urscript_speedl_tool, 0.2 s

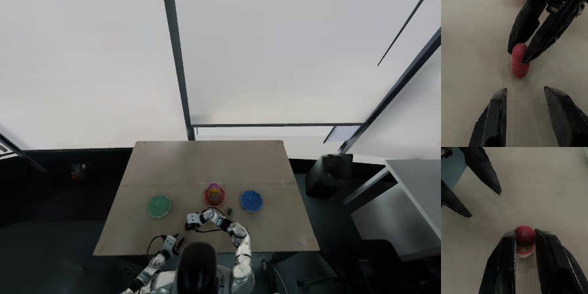R -164 1038 305, -82 53 -22, -26 1 97, 17. L -192 1029 254, 44 41 80, 88 -1 -48, 33. Camera 1077, 1 76 65, 100 -2 0

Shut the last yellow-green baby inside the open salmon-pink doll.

speedl(in_tool([0.001, 0.001, 0.000, 0.00, 0.00, 0.00]), a=5) # right
rq_move(240) # right
speedl(in_tool([0.000, 0.000, 0.000, 0.00, 0.00, 0.00]), a=5) # left
rq_move(152) # left
